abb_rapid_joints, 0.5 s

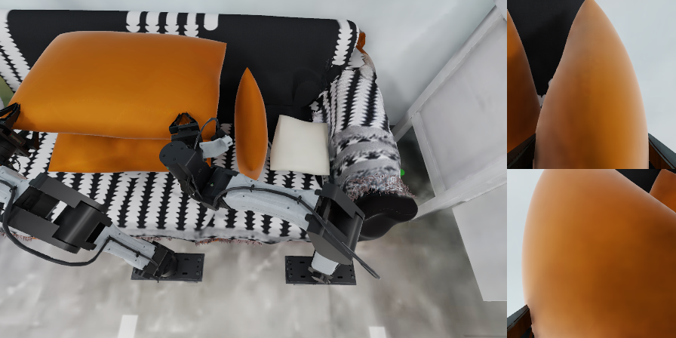R joints 66 98 75 9 52 100, 312 156 296, 96 24 -15, -14 -5 -99, 71. L joints 67 102 79 9 76 -75, 318 570 306, 99 -16 -6, 6 -1 100, 64. Camera -93 -15 849, 46 -1 -89, 2 -100 2
T_ROB_R: MoveAbsJ [66.2,98.1,74.8,9.3,51.6,100.3], vmax, fine, tool0;
T_ROB_R: g_MoveTo 71.3;
T_ROB_L: MoveAbsJ [67.5,102.3,78.7,8.6,75.9,-75.2], vmax, fine, tool0;
T_ROB_L: g_MoveTo 64.3;

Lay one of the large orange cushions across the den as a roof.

T_ROB_R: MoveAbsJ [59.0,84.7,68.0,5.4,43.1,95.8], vmax, fine, tool0;
T_ROB_R: g_MoveTo 31.3;
T_ROB_L: MoveAbsJ [62.2,88.7,67.6,12.6,70.0,-82.6], vmax, fine, tool0;
T_ROB_L: g_MoveTo 24.5;
